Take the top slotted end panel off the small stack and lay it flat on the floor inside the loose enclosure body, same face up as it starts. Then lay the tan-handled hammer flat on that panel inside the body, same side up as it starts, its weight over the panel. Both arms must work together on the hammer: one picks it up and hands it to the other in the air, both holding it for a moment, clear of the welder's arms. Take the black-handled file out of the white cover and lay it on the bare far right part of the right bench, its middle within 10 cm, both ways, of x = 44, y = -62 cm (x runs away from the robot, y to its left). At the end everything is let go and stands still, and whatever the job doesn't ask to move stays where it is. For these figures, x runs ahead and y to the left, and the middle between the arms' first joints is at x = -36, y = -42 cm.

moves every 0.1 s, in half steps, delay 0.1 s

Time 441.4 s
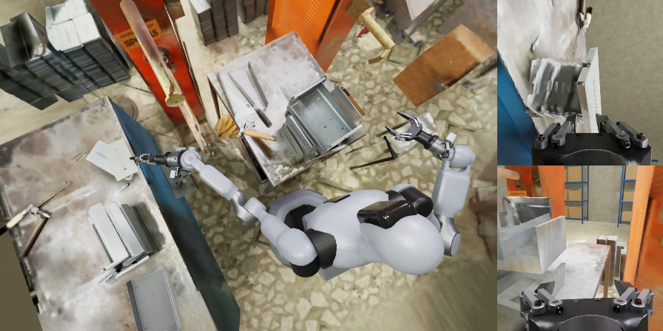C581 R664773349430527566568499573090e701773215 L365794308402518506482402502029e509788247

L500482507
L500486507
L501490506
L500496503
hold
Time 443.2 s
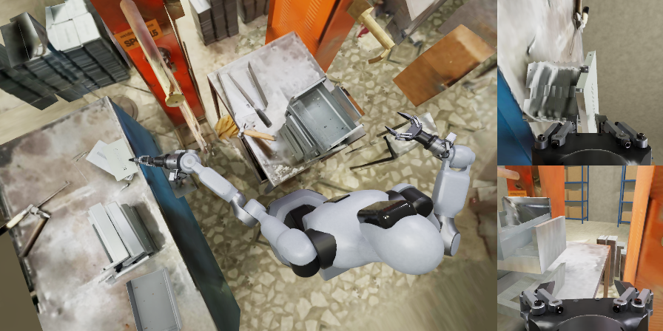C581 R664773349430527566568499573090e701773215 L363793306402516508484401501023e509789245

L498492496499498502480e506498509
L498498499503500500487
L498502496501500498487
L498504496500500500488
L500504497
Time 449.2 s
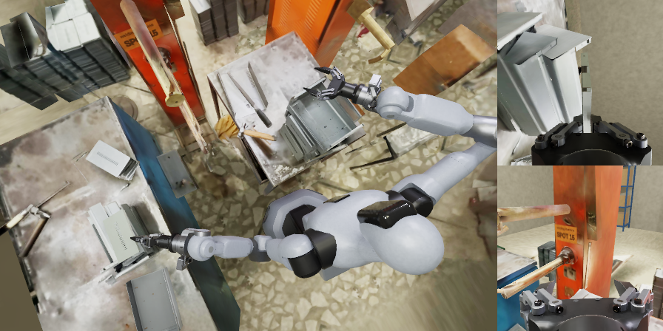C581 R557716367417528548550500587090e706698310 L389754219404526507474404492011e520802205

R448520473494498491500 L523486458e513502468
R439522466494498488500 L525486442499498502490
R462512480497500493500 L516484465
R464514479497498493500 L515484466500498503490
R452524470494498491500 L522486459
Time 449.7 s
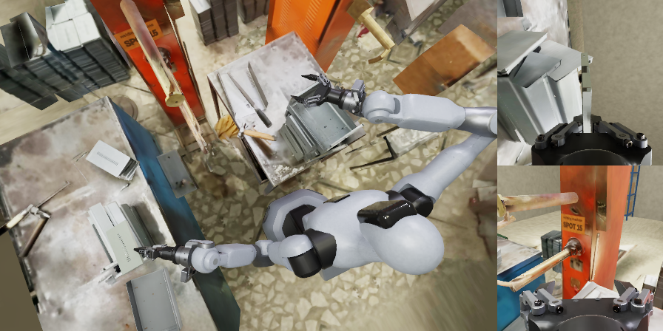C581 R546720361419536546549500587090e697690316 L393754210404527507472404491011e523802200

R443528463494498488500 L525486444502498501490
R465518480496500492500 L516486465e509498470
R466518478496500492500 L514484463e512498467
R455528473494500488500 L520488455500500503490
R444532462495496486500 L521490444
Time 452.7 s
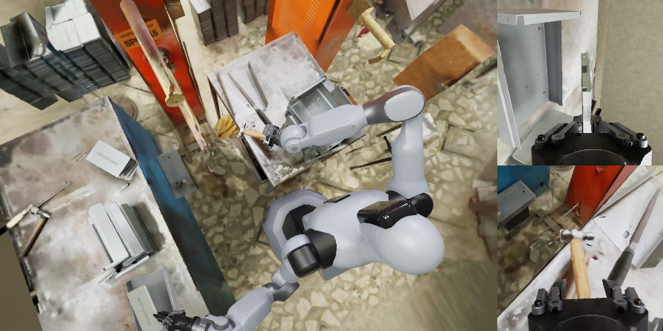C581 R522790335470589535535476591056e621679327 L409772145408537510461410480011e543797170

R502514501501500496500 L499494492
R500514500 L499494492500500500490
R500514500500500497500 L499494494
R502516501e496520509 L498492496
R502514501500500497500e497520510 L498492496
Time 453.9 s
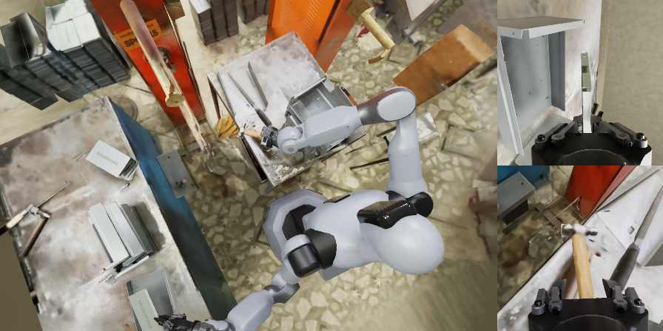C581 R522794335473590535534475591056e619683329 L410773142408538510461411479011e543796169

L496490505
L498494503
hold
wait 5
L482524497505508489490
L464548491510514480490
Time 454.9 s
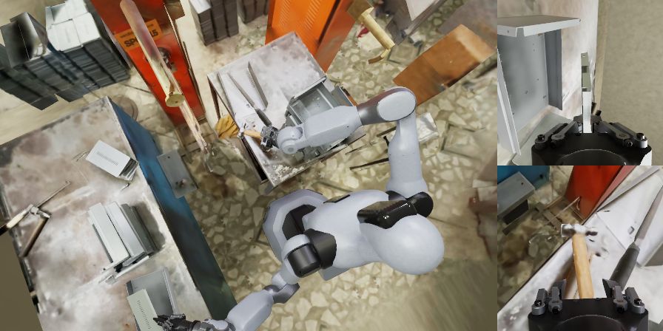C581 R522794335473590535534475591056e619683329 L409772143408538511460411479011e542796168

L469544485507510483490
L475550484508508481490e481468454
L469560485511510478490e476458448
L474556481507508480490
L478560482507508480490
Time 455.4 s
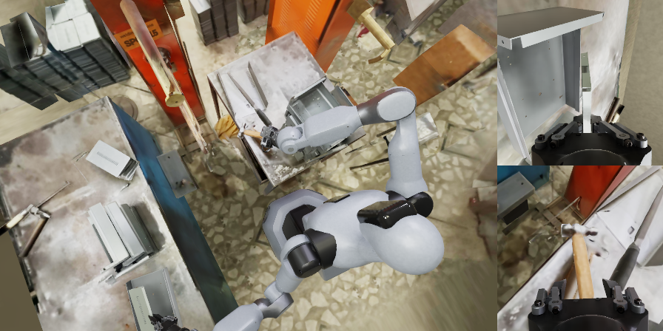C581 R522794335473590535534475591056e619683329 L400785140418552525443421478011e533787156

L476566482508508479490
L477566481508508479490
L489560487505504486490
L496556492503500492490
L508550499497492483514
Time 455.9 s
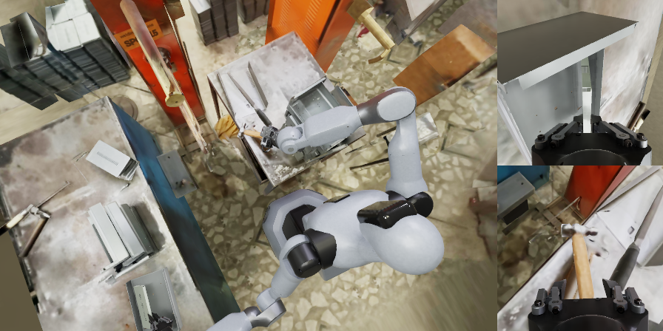C581 R522794335473590535534475591056e619683329 L395798137427560531433430478011e526781152

L519542501493486473509
L519530508490488473513
L514526505490490476507e503474472
L512524504492490480505e505470466
L508516499494496488500
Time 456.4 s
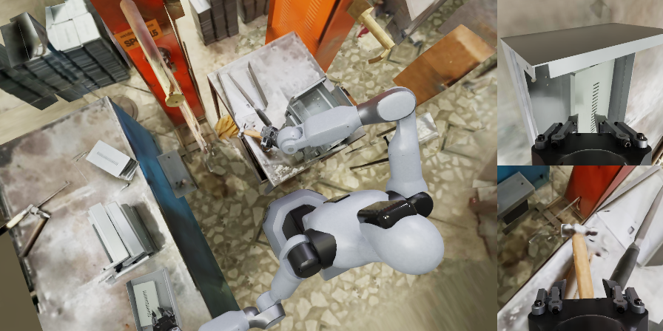C581 R522794335473590535534475591056e619683329 L399807138439577519422444473025e525778149

L507514500494498491505
L508518496495496489500
L508520499495496486500e498476479
L508520499495494486500e499472477
L510520497495494486500
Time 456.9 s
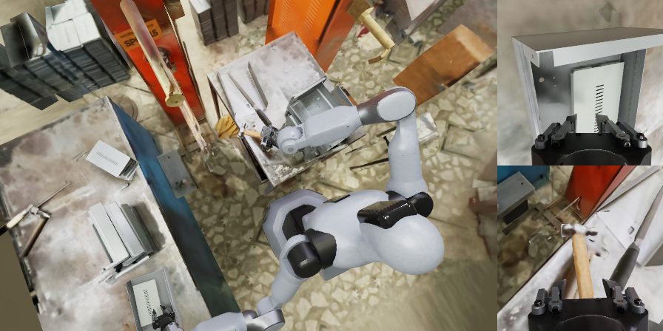C581 R522794335473590535534475591056e619683329 L399810138445583513418450473029e525774146

L508516499497496490500
L505510496
L506508495e504490491
L506506495e504492491
L506506495
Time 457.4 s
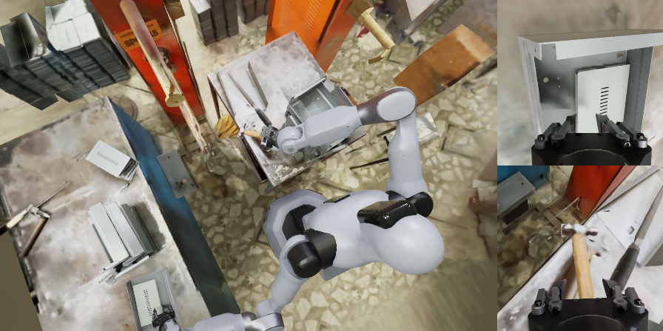C581 R522794335473590535534475591056e619683329 L400812138448584511417452473029e524772144

L505506496
L505506496
L505506496
L504504498
L504504498
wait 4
R494528505500498500500 L510484497
R486558512500496497500 L520468497
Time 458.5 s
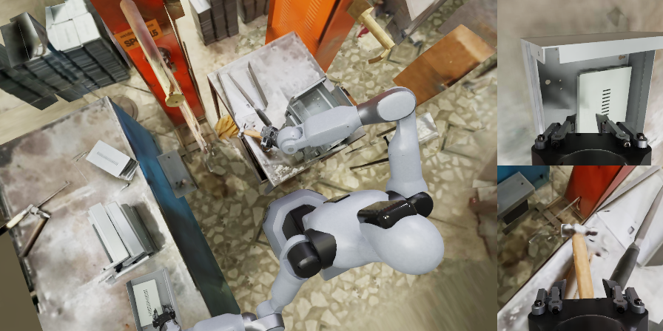C581 R521796336472589535533474591056e618685329 L401812138449585511416454472029e525771143

R489568509 L516460494
R489550512 L518448496496498505500
R491538513 L522434494494496508500e533480475
R491534513 L522424494493498510500e535474471
R493532510 L523426502493500510500
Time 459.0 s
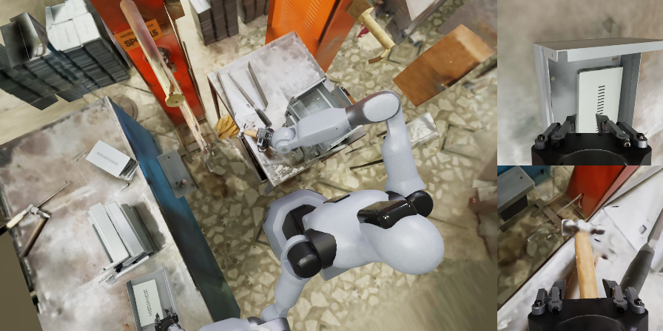C581 R518809339474590534532475591056e613693331 L407799136446584508418450472029e531768139

R493530510e496534509 L523428516495502511500
R493528510e497534510 L522428524493502513500
R496518505 L514454515496502509500e524482483
R498504503 L511474533498506506500e522486486
L517482552498510506500
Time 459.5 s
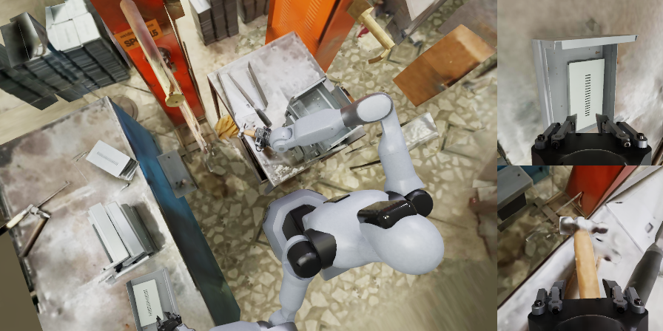C581 R517814341474590534532475591056e612698332 L412786141440580506422443475029e537766136

L516478573500514507500
L510484547499508504500
R500500497500498500460 L509488549499508504500
R500500497500498500460 L512490563499512504500
R501500498500500500460 L512488575500514507500e513502499
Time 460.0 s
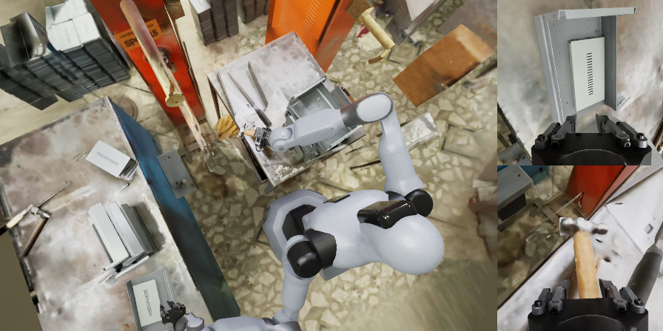C581 R516814341474590534531474591038e612698332 L415783154437577510422439482029e540767137

R501502498498500499469 L508492550501510506500e512496497
R502502497498500499469e506508505 L513494547500510503500
R502502497499500502469e506508505 L514490559499512504500
L515488575500514507500
L510492551499510504500
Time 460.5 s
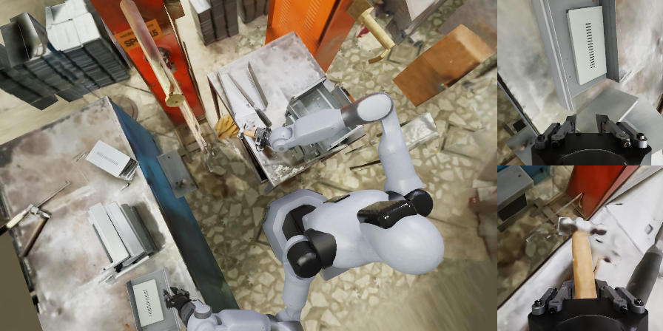C581 R516813341473590534531475592031e612699333 L419780171435574518424436491029e543768137

L513494551500510503500
L516492563502514504500
L519490576501516506500
L512494548499510504500
L514494549502512504500
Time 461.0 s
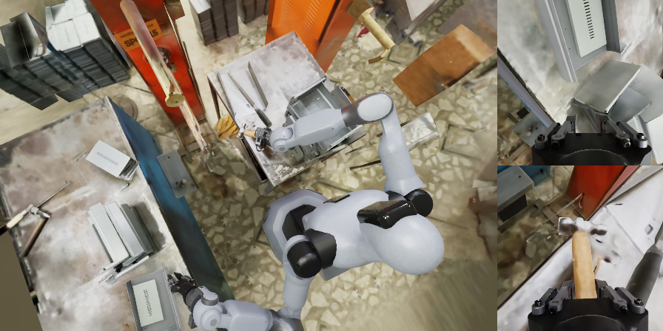C581 R516813341473590534531475592031e613699333 L422779183435573524425434498029e543770138

L517494562502514504500
L521494574501516506500
L514494549499512504500
L515496548500512503500
L520496561502516504500
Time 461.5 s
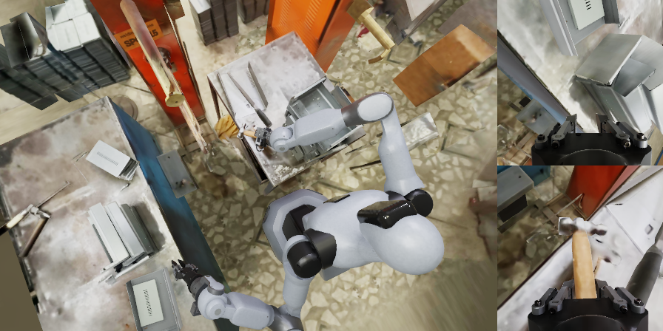C581 R516813341473590534531475592031e613699333 L426779196436571531427432506029e543771140

L525494575501520506500
L517496549502512504500
L517496549502512504500
L522498562502516504500
L528498574502520504500
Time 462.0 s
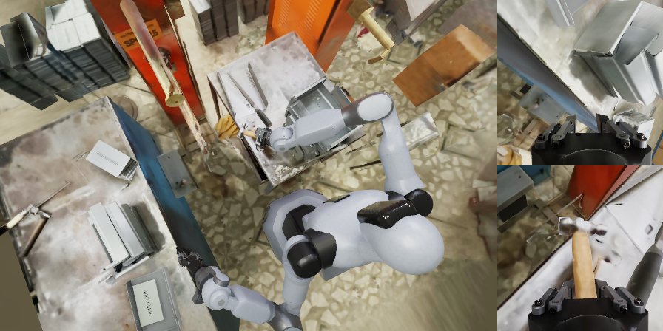C581 R516813341473590534531475592031e613699333 L431778210439568540430430514029e543773141

L518496550500512503500
L517496549500512503500
L522496562501516506500
L526496573501520506500e487516515
L519496548500514503500e488514513
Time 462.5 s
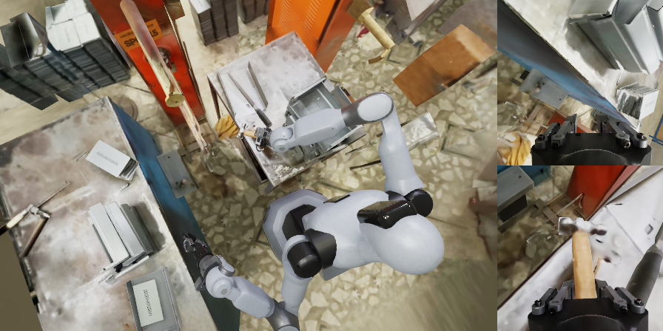C581 R516813341473590534531475592031e613699333 L437779225443567548435428522029e541774142

L518496547502514504500
L523498561502516504500
L528496574502518504500
L518496550500512503500
L518496547500512503500
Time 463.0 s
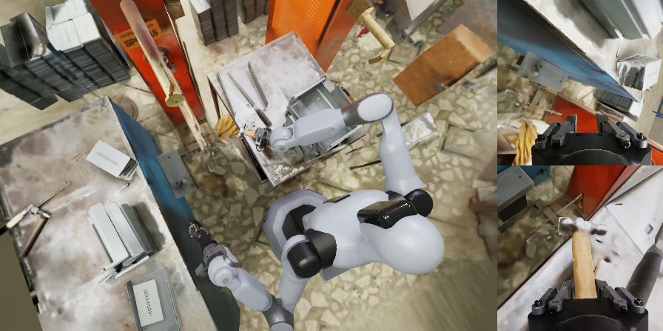C581 R516813341473590534531475592031e613699333 L442779239448565556440426530029e537776144

L521496560502516504500
L527496572502520504500e474512516
L519498546500514503500e482512514
L523494546502514504500
L529492558501518506500
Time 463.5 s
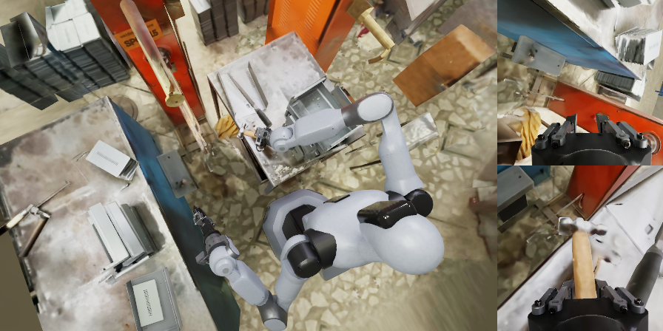C581 R516813341473590534531475592031e613699333 L448779253455563563446424537029e531777147

L536490570503520507500
L522492545502512504500
L527492542501514506500
L536486553501520506500
L546484563501522506500e468508521
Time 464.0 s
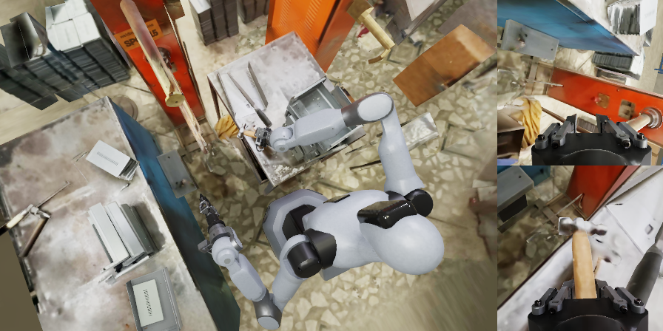C581 R516813341473590534531475592031e613699333 L456777267463561570455422544029e525777149

L528488540501514506500e480512520
L534484539503514507508
L543480546503518507508
L552476555503524507506
L531484535501516506500
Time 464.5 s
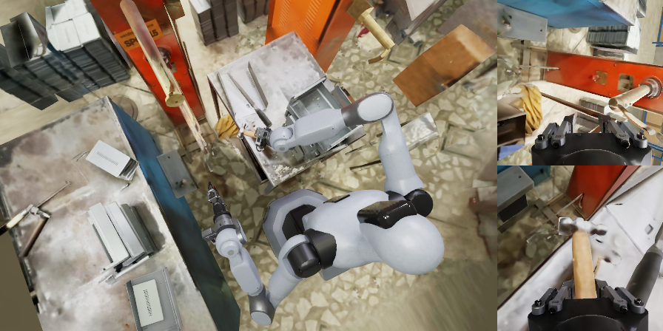C581 R516813341473590534531475592031e613699333 L466773278472558576466420549037e519778152

L535482530501514506506
L549474538503518507506
L559468545503522510500e468500521
L539478528503516507500e480504518
L538478525501516506507
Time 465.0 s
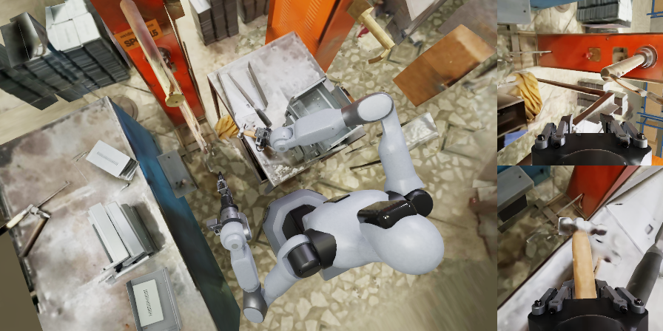C581 R516813341473590534531475592031e613699333 L476768286480556580477417552042e511776155

L551472529501518508507
L557468531503520510505
L541478522501514506500
L530480519501512506507
L533480519502512504507e478498516
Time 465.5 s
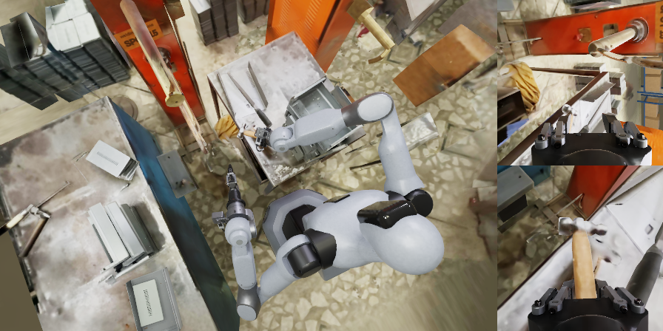C581 R516813341473590534531475592031e613699333 L487763292488555583489416554051e505774158

L533482516502510504505e483502517
L527486514502510504500
L520488510502508504500
L516488509500506503500
L514490508
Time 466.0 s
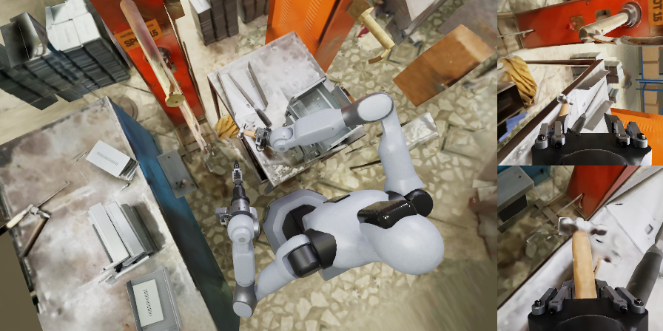C581 R516813341473590534531475592031e613699333 L493760295493554584494416554055e501774160

L513492507500504503500
L513492507
L513492507500504503500
L513492507500506503500e495504511
L508494503e499508509
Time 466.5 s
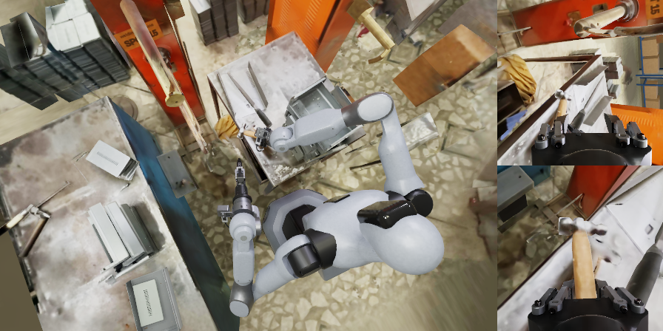C581 R516813341473590534531475592031e613699333 L495759296494554584497416554055e498772161

L503496502
hold
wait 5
R506454499
R511410498
R491380499513494507490
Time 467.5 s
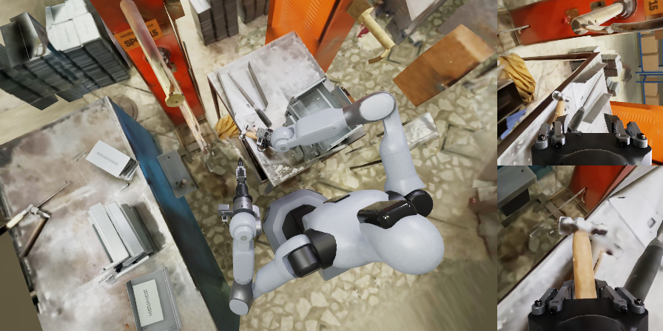C581 R520809338476592531530477593031e614695332 L496759297495554584498416554055e498773163

R475376494522488511490
R471410472523480512490
R465430470527476514490
R465440467528476513490e490460476
R463438466529476514490e484462474
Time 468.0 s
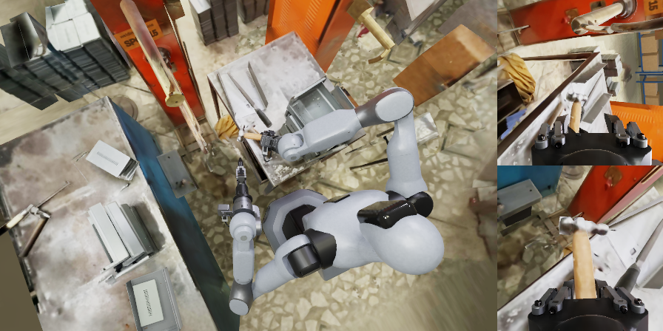C581 R516791332464584541518463591031e617683328 L496759297495554584498416554055e498773163

R462436470531476515490
R465438467529478514490
R463436463528476515490
R460436464528476515490
R463436466528476515490e490494493
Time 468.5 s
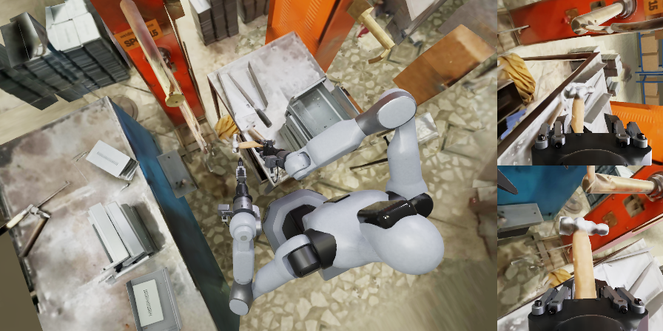C581 R510780321446568550502442581031e613677323 L496759297495554584498416554055e498773163

R461434462528476515490e492498497
R474456478516488512490
R482474494505496506490
R484476508503500507490
R484474508504500508490
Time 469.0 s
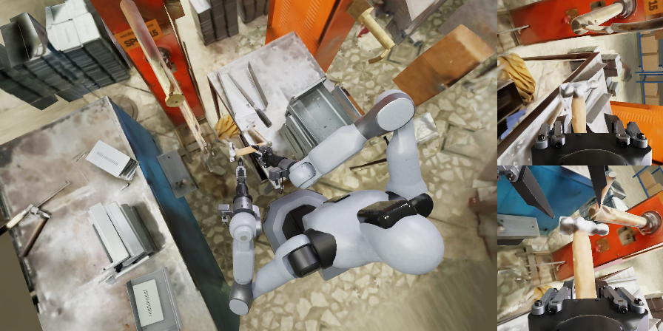C581 R507775315438560550495433574031e612676322 L496759297495554584498416554055e498773163

R484474508504500508490
R484476508503500507490
R484476508503500507490
R484476508504500505490
R484476508505502506490
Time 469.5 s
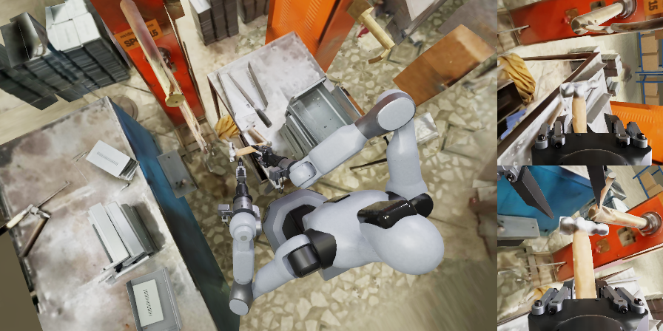C581 R507775315438560550495433574031e612676322 L496759297495554584498416554055e498773163

R484474508504502508490
R483474507503500507490
R484474508503500507490
R484472508504500508490
R484472508504500508490
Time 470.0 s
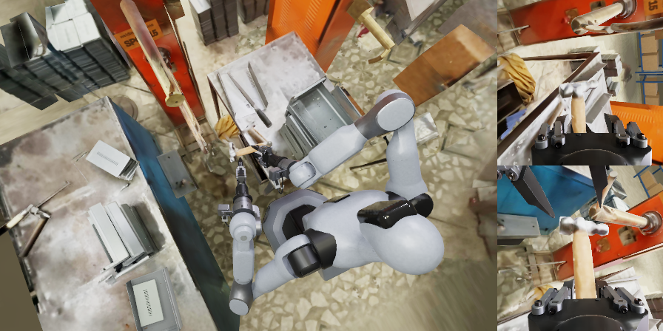C581 R507775315438560550495433574031e612676322 L496759297495554584498416554055e498773163

R484474508504500508490
R484474508504502508490
R484474508503502507490
R484476506503500507490
R483474507503500507490
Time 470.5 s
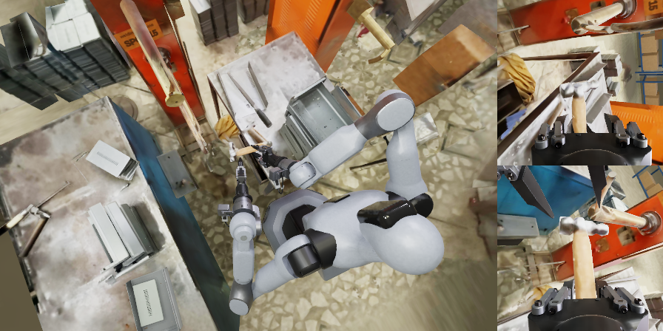C581 R507775315438560550495433574031e612676322 L496759297495554584498416554055e498773163

R484474508503500507490
R484474508504500508490
R484474508504500508490
R484476508503500507490
R484476508503502507490
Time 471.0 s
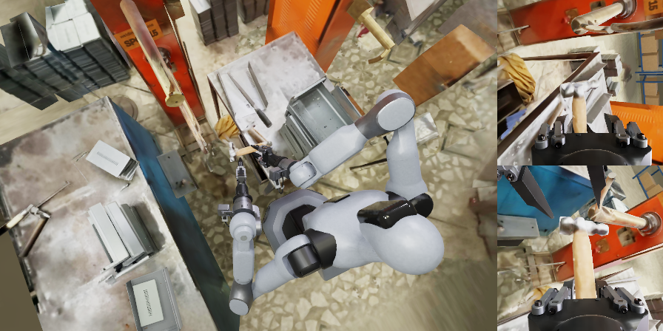C581 R507775315437560550495433574031e612676322 L496759297495554584498416554055e498773163

R484474508505502506490
R483474507505500506490
R483474507503500507490
R484474508503500507490
R483472510504500508490
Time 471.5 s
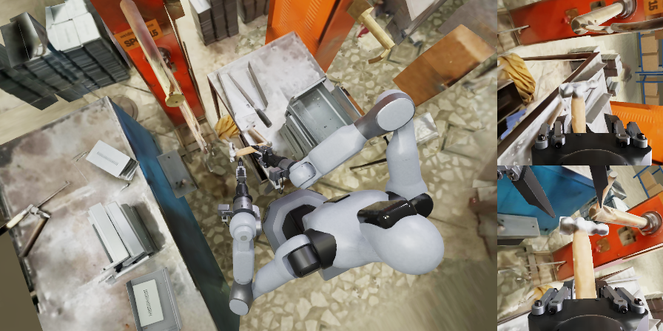C581 R507775315438560550495433574031e612676322 L496759297495554584498416554055e498773163

R483472507504500508490
R484474508503502507490
R484474508503502507490
R483472507504500508490
R483474507504500508490
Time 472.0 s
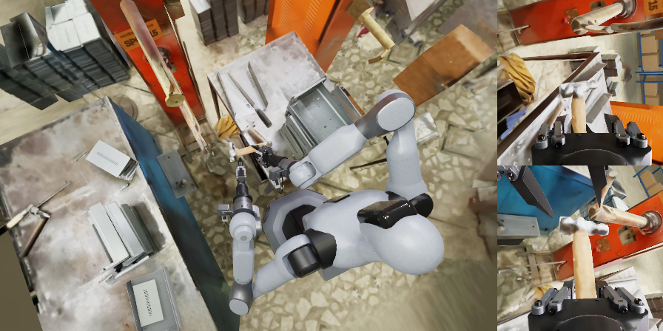C581 R507775315438560550495433574031e612676322 L496759297495554584498416554055e498773163

R484474508504500508490
R484474508504500508490
R484476508503500507490
R484476508503502507490
R484476508504502505490
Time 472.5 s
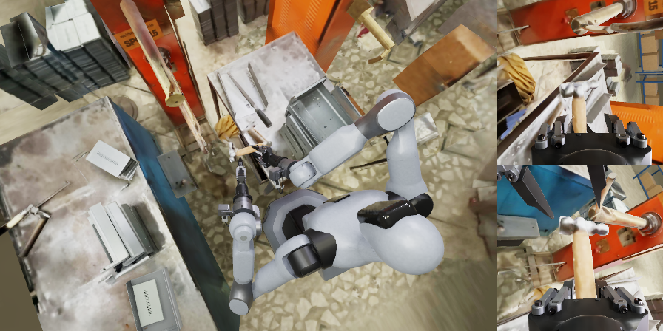C581 R507775315438560550495433574031e612676322 L496759297495554584498416554055e498773163

R484474508504500508490
R483472507504500508490
R484476508503500507490
R484476508503500507490
R484474508504502508490
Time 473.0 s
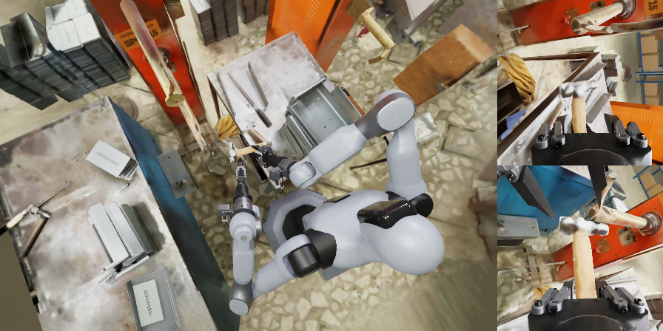C581 R507775315437560550495433574031e612676322 L496759297495554584498416554055e498773163

R484476508504502508490
R485476507503500507490
R485476507504500505490
R484476508504500505490
R483474507503500507490
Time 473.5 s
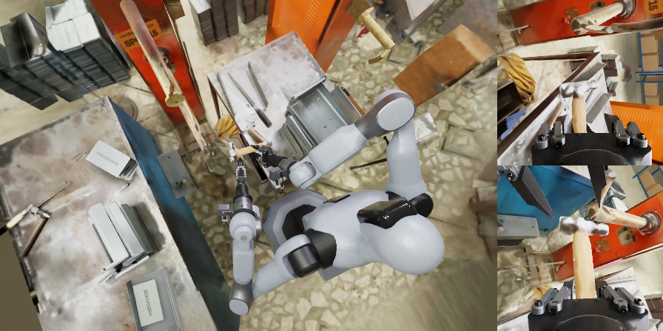C581 R507775315438560550495433574031e612676322 L496759297495554584498416554055e498773163

R484472508504500508490
R483472510504502508490
R484474508504502508490
R483474507504500508490
R483474507503500507490
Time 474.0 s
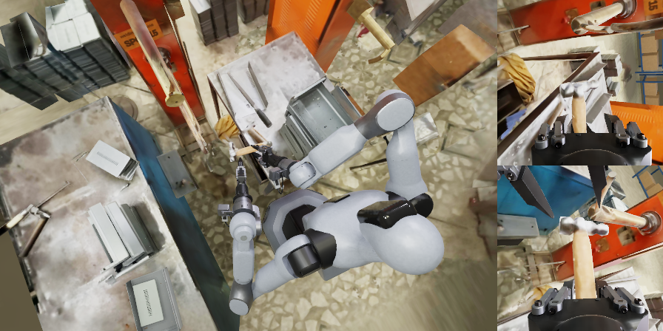C581 R507775315438560550496433574031e612676322 L496759297495554584498416554055e498773163

R485476507503500507490
R484474508503500507490
R484474508503500507490
R484474508504500508490
R484474508504502508490
